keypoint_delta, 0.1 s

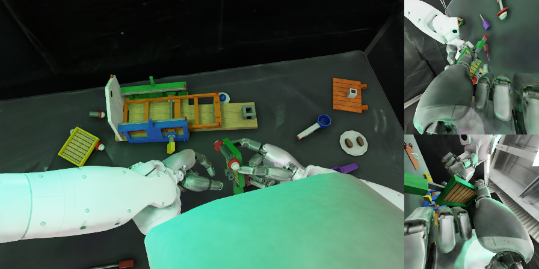R 75 650 226, -95 -26 -19, 31 -58 -76, 69, tips -55 -57 201, -57 -145 201, -25 -78 97, -5 -81 92, 14 -86 82. L 28 674 195, 69 71 -14, -38 52 76, 33, tips -48 74 196, -47 115 196, -27 76 99, -5 78 94, 13 84 84. Camera 799, 0 91 42, 100 0 0

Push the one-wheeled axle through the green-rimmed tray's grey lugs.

R500500500504492490496508511t500501500 L497499501499502504503498497t500500500i500500500l500500500
